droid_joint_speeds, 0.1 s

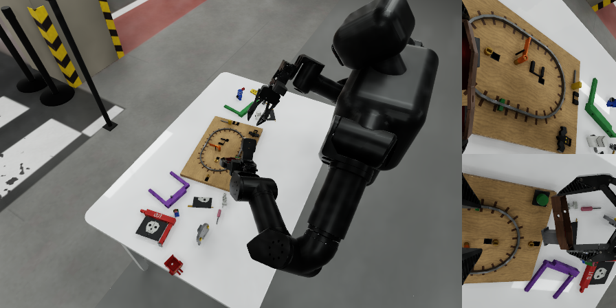R joints -6 -24 18 -128 44 18 87, 391 -39 250, 21 59 -78, 88 23 42, 38. L joints -2 62 -38 -124 24 26 -6, 391 109 153, 53 -59 -61, -83 -51 -22, 96. Camera 49 745 1082, 31 -55 -78, -87 -50 0

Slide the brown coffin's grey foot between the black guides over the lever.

[0.05, 0.10, 0.12, 0.14, 0.09, 0.03, -0.13, 0.62, -0.22, -0.16, -0.28, 0.11, -0.53, -0.36, -0.37, 0.45]
